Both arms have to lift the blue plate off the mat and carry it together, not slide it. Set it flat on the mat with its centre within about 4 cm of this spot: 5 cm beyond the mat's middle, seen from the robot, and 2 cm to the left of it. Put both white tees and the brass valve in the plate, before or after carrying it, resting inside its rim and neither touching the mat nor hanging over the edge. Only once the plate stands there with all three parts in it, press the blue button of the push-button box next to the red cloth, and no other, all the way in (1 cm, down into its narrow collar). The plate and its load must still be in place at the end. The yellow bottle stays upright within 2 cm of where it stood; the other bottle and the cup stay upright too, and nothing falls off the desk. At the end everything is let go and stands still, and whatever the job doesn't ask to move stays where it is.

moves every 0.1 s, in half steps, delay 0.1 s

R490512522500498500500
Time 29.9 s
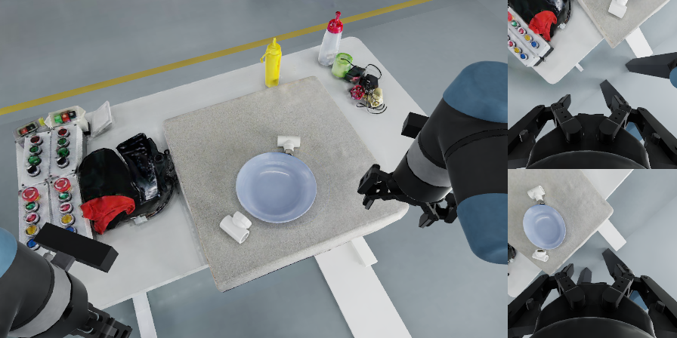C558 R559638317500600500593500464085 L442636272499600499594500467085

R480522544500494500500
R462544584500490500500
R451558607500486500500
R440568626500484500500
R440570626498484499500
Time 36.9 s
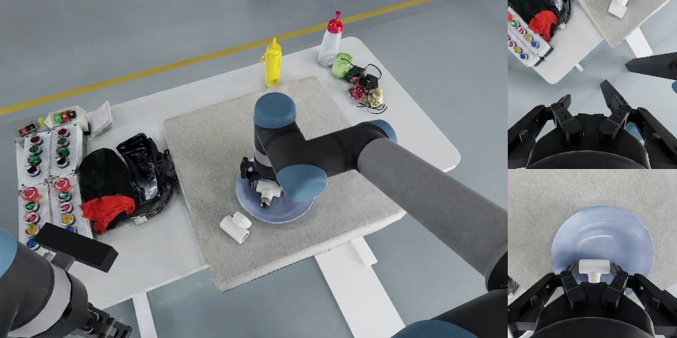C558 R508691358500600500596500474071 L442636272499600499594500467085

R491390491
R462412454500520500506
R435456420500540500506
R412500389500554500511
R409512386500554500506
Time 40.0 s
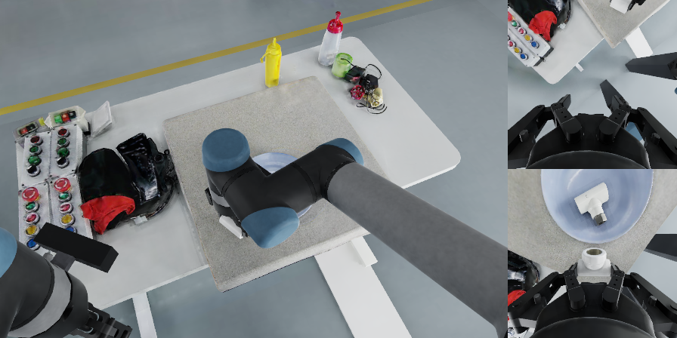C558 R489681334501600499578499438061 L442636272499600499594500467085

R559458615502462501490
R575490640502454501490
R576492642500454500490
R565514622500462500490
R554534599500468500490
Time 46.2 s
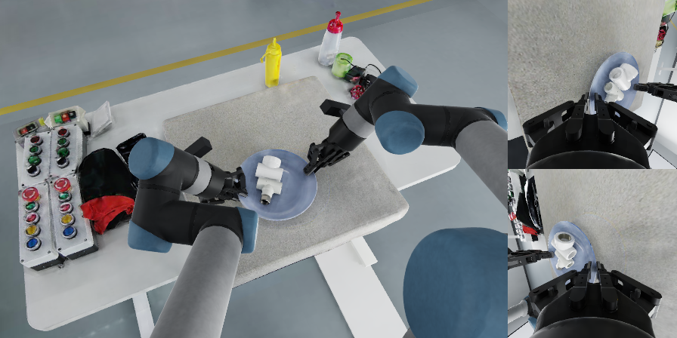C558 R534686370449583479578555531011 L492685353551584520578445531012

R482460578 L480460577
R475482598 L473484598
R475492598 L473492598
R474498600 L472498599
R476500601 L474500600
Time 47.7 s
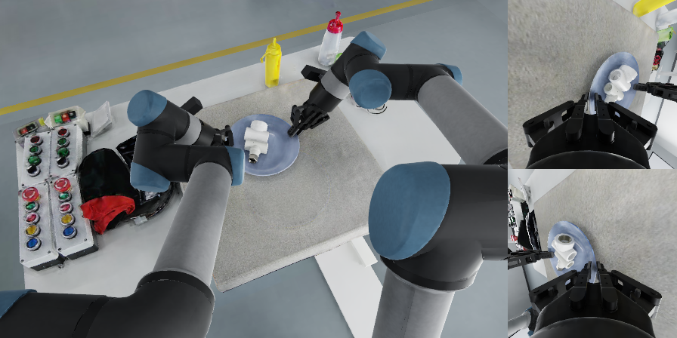C558 R525691402449584480578555531011 L484691385551584520578445531012

R502502501500500500517 L498502499499500502516
R500500500500500500508 L497500501500500500509
hold
hold
hold
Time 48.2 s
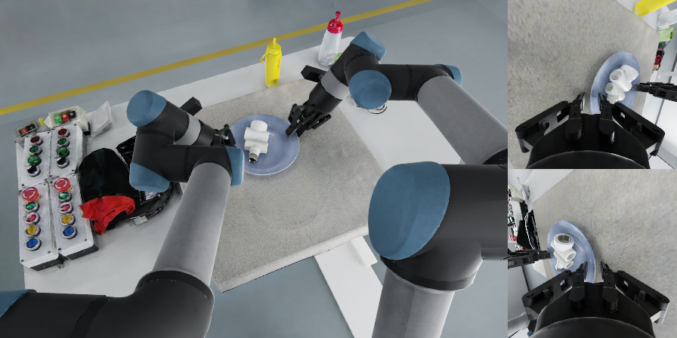C558 R526692402449584480578554531028 L483691385551584520578445531028

hold
R511484505 L489482495
R524468509 L476466489
R545444523501506498500 L446434473505500504505
R558430533502512495500 L428414460507502508505
R561440550506536483508 L403414434519508522521
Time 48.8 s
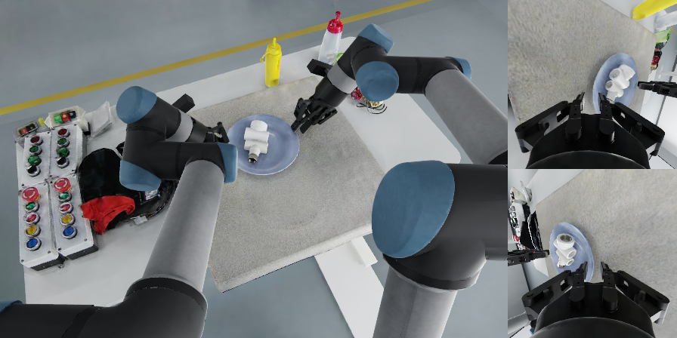C558 R532685405450584481579554528028 L475683381549585521579447530033

R557462557509558471508 L391430415525512531517
R557480563510574465514 L380448401533514539533
R559484564510574463507 L380452401535514540521
R557488563510572465513 L378466400535514540534
R555490563510574465507 L377472398535514540522
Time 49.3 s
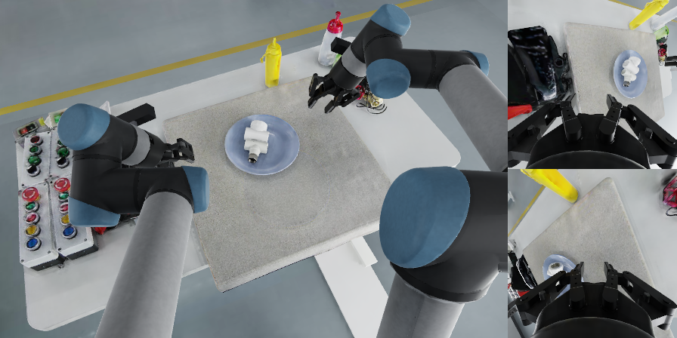C558 R544680418467594506594533491043 L453672363530589535592464513065

R555494563511574466512 L377488398535514540518
R555498563511574466507 L377496398534514542506
R553506562510572465513 L379512399534514542500
R553510562510572465507 L379518399535514540500
R557520568510572465509 L383532400533514539500
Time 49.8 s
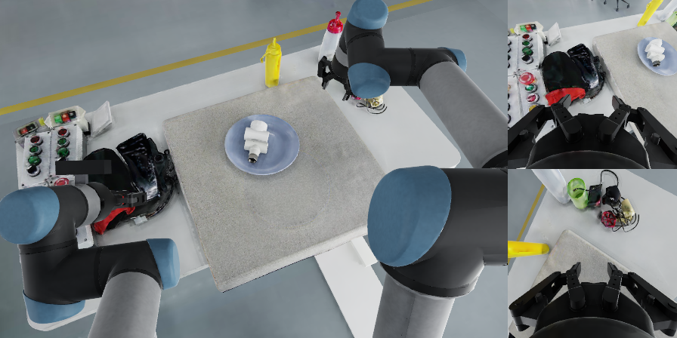C558 R558680433507597522577509436062 L423672338505581558600497494085

R563526573510574463500 L386538404531514538500
R563538573510572465500 L410534423525510531500
R561544569509570467500 L432526442519508522500
R546540554507554475500 L469514472508504510500
R535532540505540480500 L486508487
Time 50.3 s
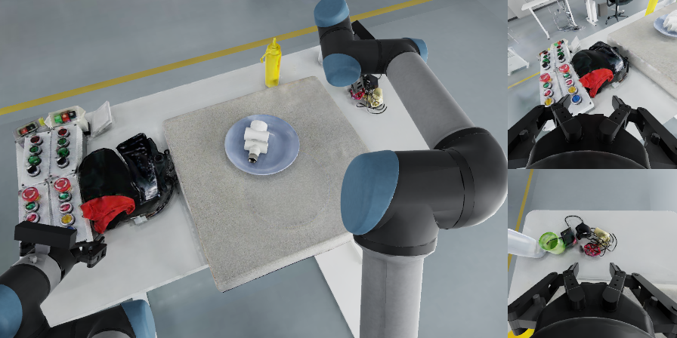C558 R570687447541590517538500407065 L405678323494570571597520489085

R516516518502520490500
R505508509502508496500
hold
hold
hold
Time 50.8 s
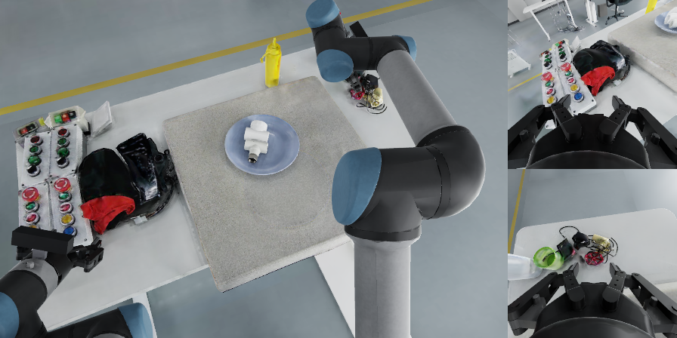C558 R574690451548587512525500403065 L404679322494570572597521488085

hold
R508516502499502513506
R518530504499504526506
R525548507498506534507
R527554508498506532500
R525550507500504520500
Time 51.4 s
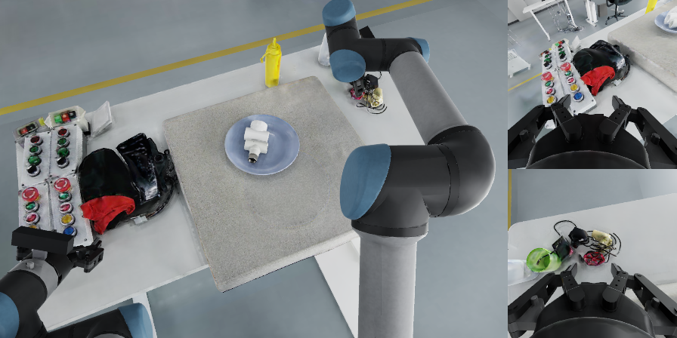C558 R576696451535593511523502403071 L404679322494570572597521488085

R522548506500502509500
R515540505
R512536503
R509522500
R507512499
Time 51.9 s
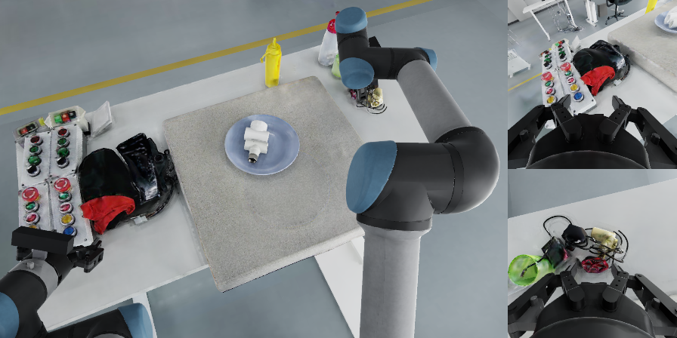C558 R579704453529595510521504402072 L404679322494570572597521488085

R505506498
R504504500
R504504500500500500460
R504502500500500500460
R502502501500500500460
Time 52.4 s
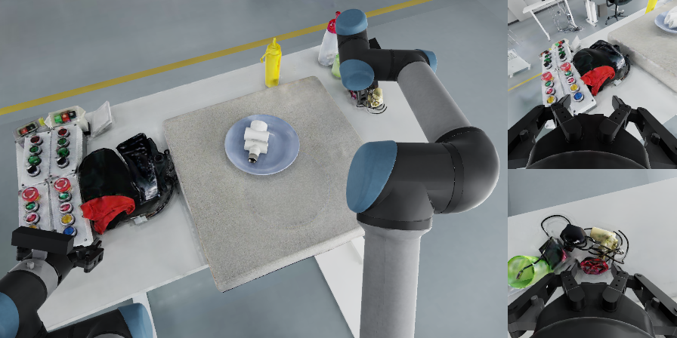C558 R580705452529595510521504402063 L404679322494570572597521488085

R502500501500500500460
R500500500500500500460
R500500500500500500460
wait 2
R494498504495510502490
R487496509490518507490
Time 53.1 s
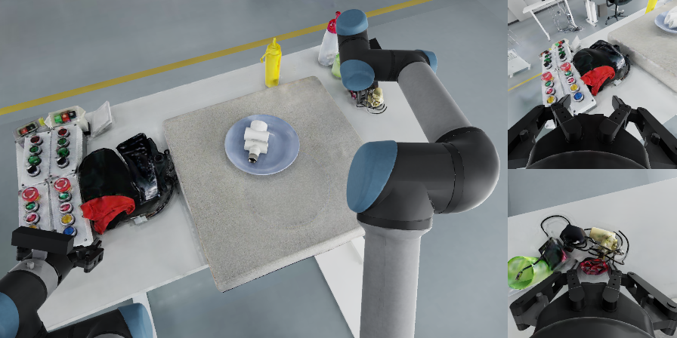C558 R580705453529595510521503402054 L404679322494570572597521488085

R478494514485528509490
R475492515485530509490
R472490509487524509490
R471492502491514511490
R465490495492506514490
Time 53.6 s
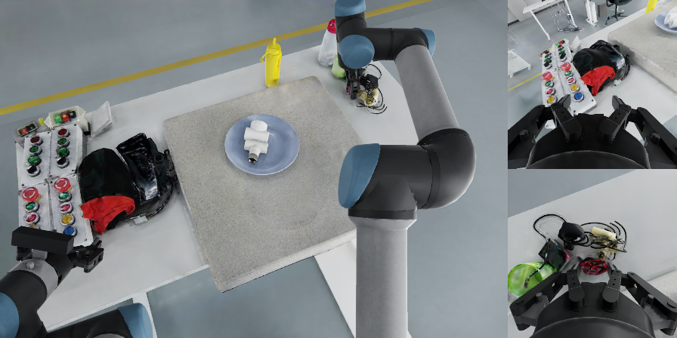C558 R575704455522597494502493400054 L404679322494570572597521488085

R464490492492504514490
R458488490495498511490
R455490488498492508490
R455484488505486504490
R455474488507484503490
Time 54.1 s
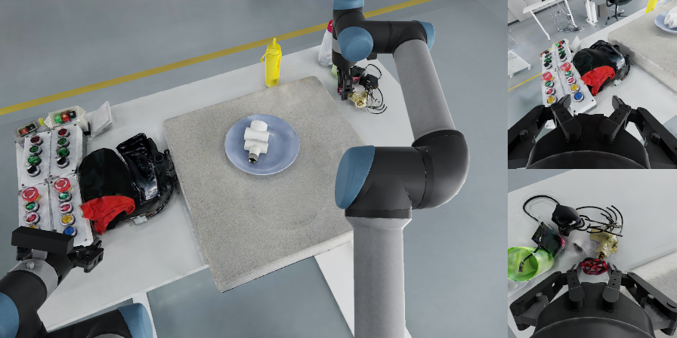C558 R568703453515598490504489401054 L404679322494570572597521488085

R465460486513480501490
R473448488516478499490
R486458492512484499490
R492474498507494499490
R495486502
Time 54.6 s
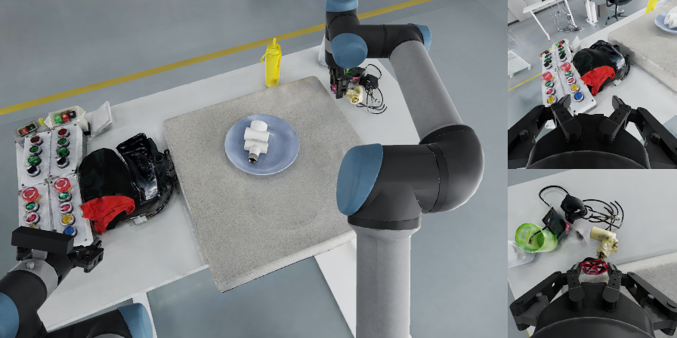C558 R562697450515599499517497401054 L404679322494570572597521488085

R497490501
R497488501
R497488501
R497490501
R499492502
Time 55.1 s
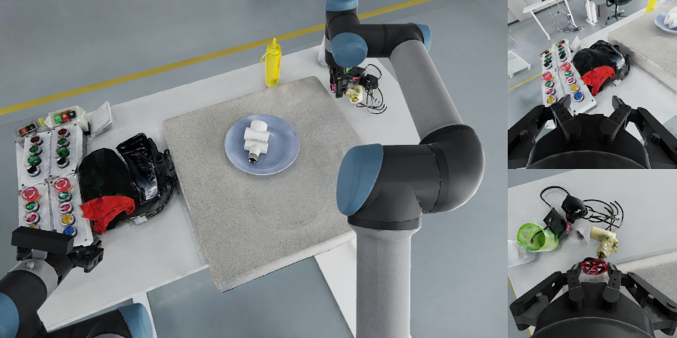C558 R562696450515599500516497401054 L404679322494570572597521488085

R499496502
hold
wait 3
R501478498500494500490
R500456496500490500490
R497424488499482497490
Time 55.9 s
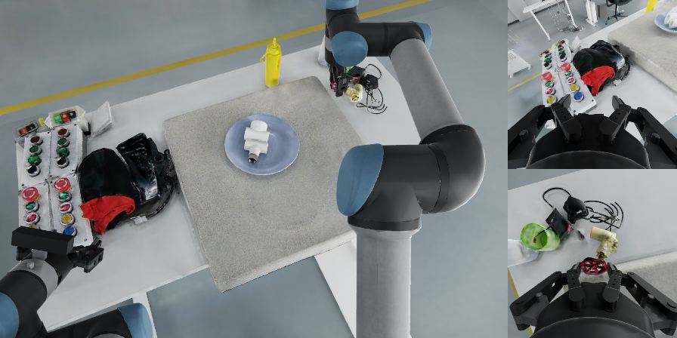C558 R561693450515599501519498402054 L404679322494570572597521488085

R494408484499478497490
R477408459500462496490
R461420440500452496490
R440454411500444496490
R429476401500442496490
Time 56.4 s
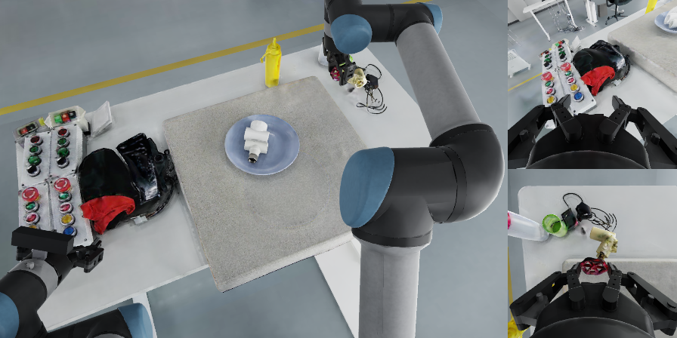C558 R557676442517598505543497410054 L404679322494570572597521488085

R421498389500440496490
R420498391500440496490
R423502390498442495490
R421500389498442495490
R421502389498442495490
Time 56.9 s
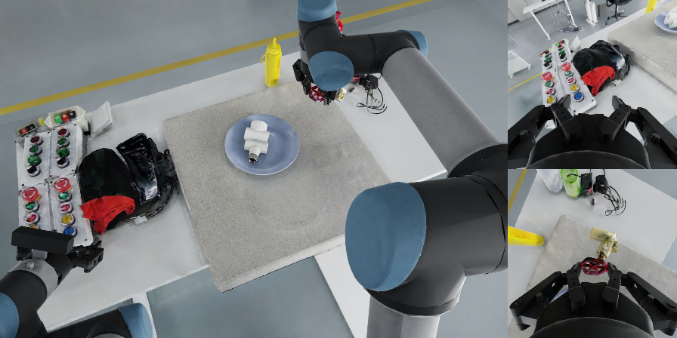C558 R538674415517598513581494442054 L404679322494570572597521488085

R421502389500442496490
R420502391500442496490
R420504391500442496490
R423508394500442496490
R425510395500442496490
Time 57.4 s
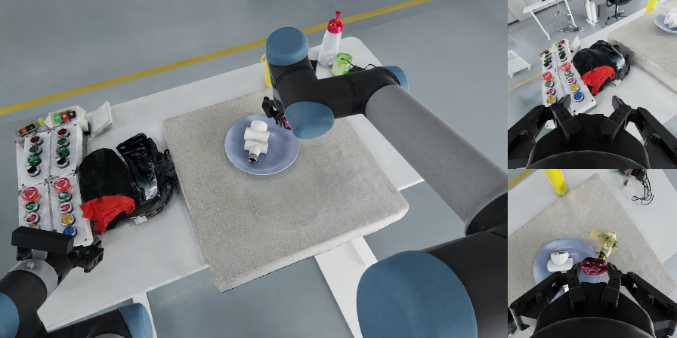C558 R520674391513597520598490483054 L404679322494570572597521488085

R446536425499460497490
R465560451499476497490
R489570482498494499490
R493562490
R501550498
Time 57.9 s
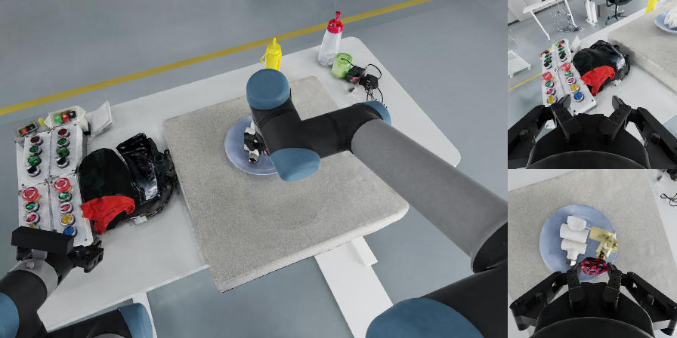C558 R512682380511597523599489502054 L404679322494570572597521488085

R501544498
R501530498
R501520498
R501512498498500499514
R501512498498500499512
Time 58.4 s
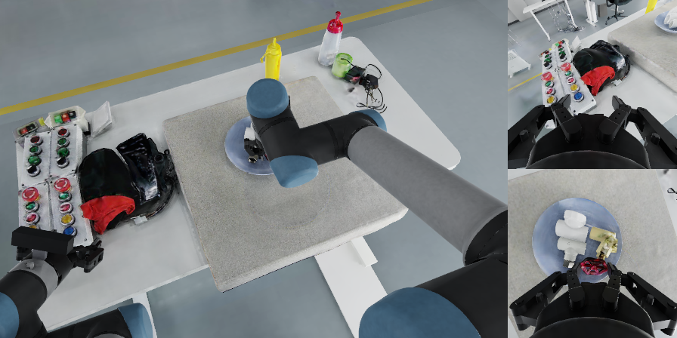C558 R512687380511597523599489502054 L404679322494570572597521488085

R501508498498500499512
R501506498498500499508
hold
hold
hold
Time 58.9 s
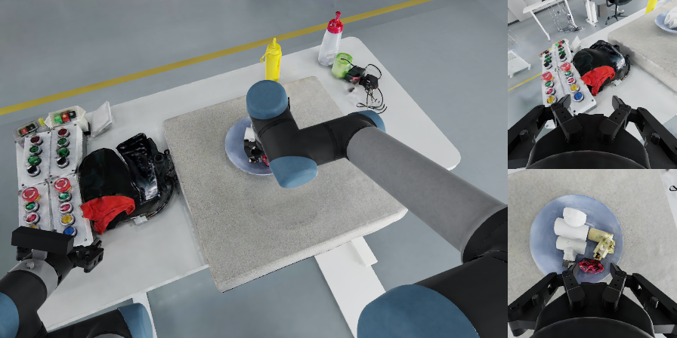C558 R512689380511597522599488502066 L404679322494570572597521488085

hold
R500482500
R500464500
R507426508
R518402515
R553406542502500501509
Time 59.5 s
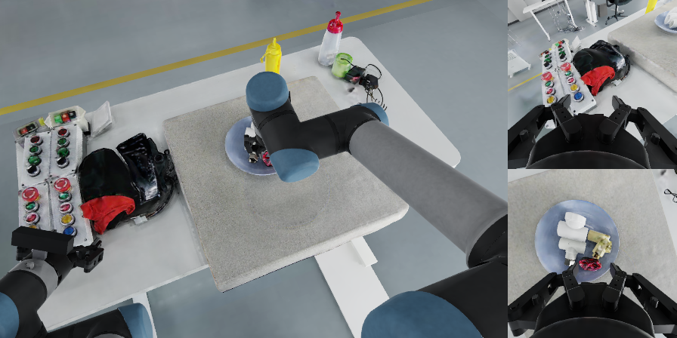C558 R513682381511597521599488502066 L404679322494570572597521488085

R581428563502500501509
R602452580502500501515
R603460578502500501507
R584474562502500501509
R562480546
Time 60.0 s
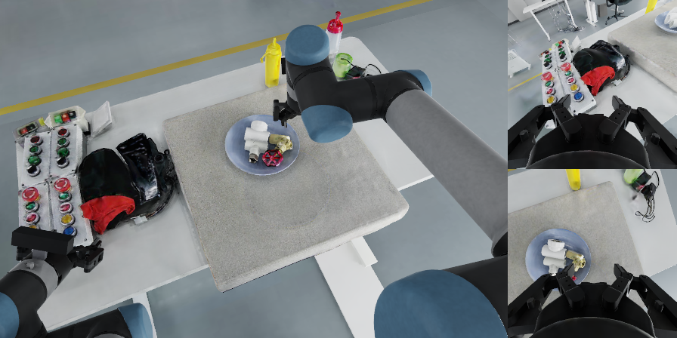C558 R533668396511597522599488502082 L404679322494570572597521488085

R529488524
R513494510
hold
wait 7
L501512518
L503526537
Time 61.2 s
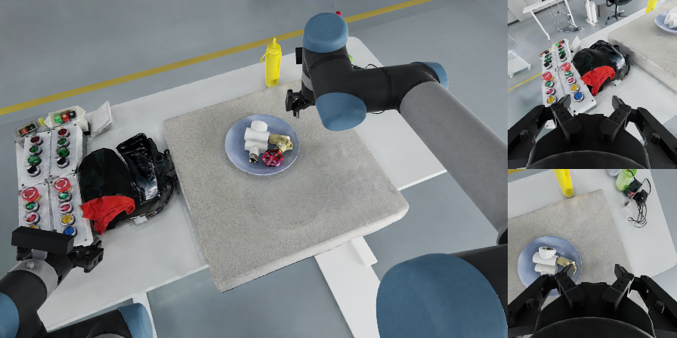C558 R537667399511597522599488502084 L404679323494569572597521488085

L505540546
L506546545
L503544528
L501542516
L502532505
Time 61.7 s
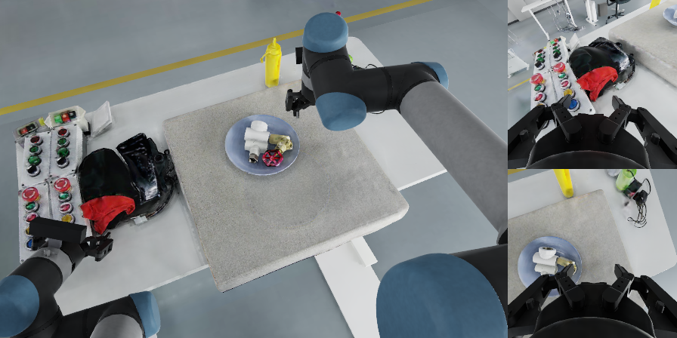C558 R537667399511597522599488502084 L404687330494569572597521488085

L503528503
L502524501
L502524501
L503518499
L503512499
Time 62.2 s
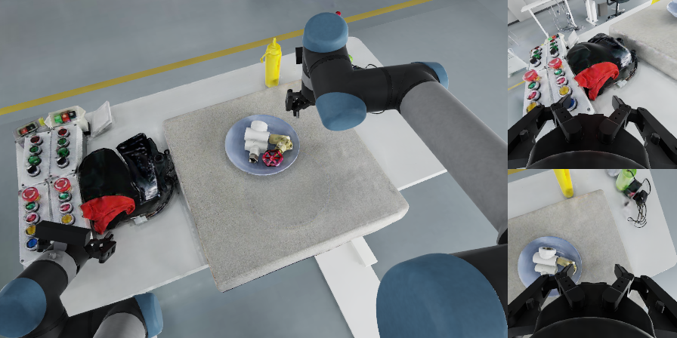C558 R537667399511597522599488502084 L404692331494569572597521488085

L503508499
L503508499
L503508499
L502506501
L502504501
hold
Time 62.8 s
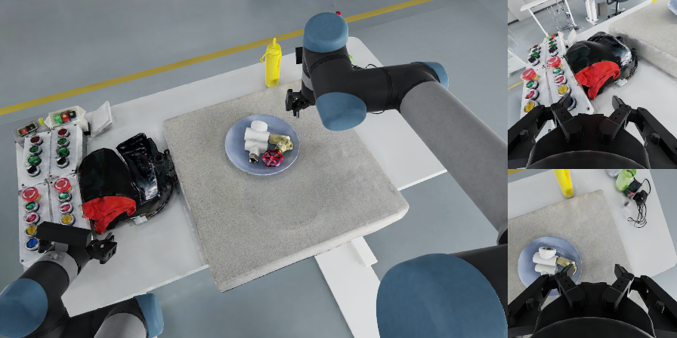C558 R537667399511597522599488502084 L404693331494569572597521488085

hold
hold
hold
hold
L500490500
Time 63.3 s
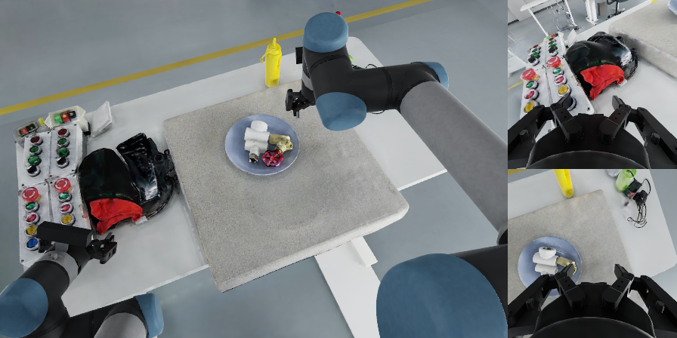C558 R537667399511597522599488502084 L404693331494569572597521488085

L500478500
L502452496
L502434492
L504410473
L503396455
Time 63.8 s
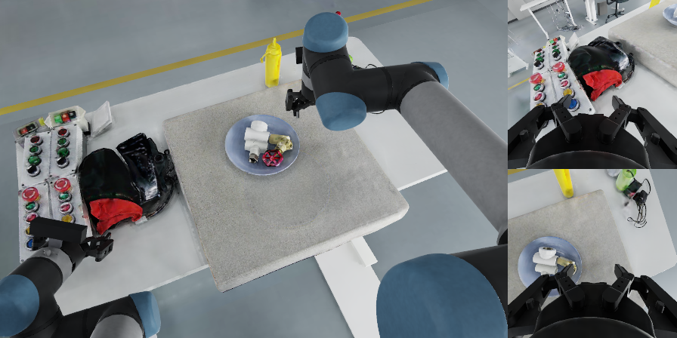C558 R537667399511597522599488502084 L405685329494570571597520488085

L502408452
L501428463
L499464482
L500480491
L499496497
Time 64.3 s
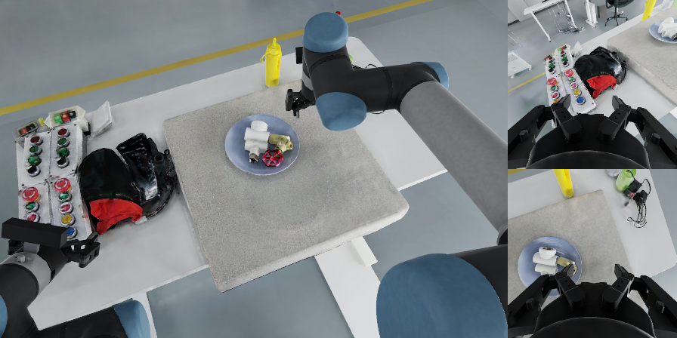C558 R537667399511597522599488502084 L405670322494570571597520488085

L498496499
L498496499
L498494499
L500496500
hold
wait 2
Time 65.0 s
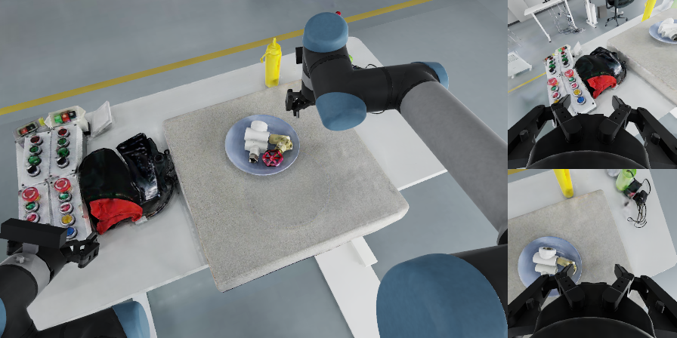C558 R537667399511597522599488502084 L405670322494570572597521488085

hold
hold
hold
hold
hold
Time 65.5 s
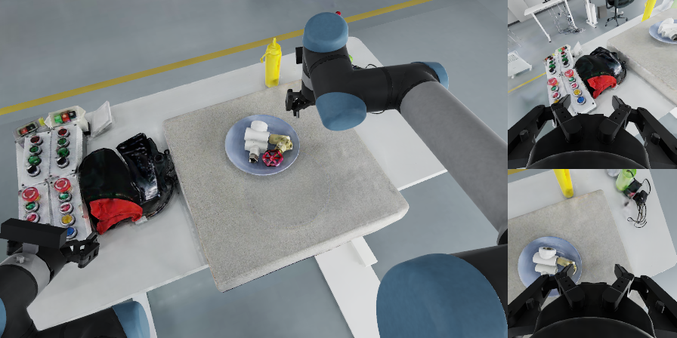C558 R537667399511597522599488502084 L405670322494570572597521488085

hold
hold
hold
hold
hold
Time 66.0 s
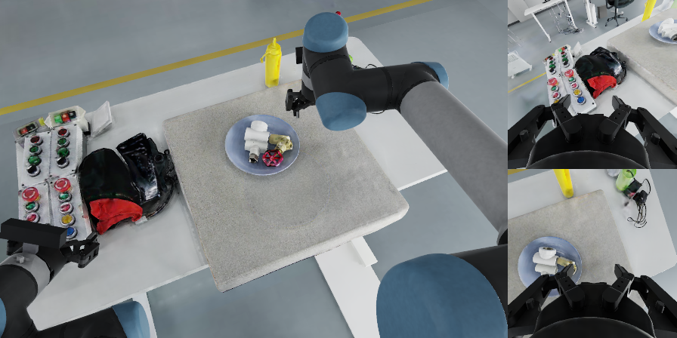C558 R537667399511597522599488502084 L405670322494570572597521488085

done
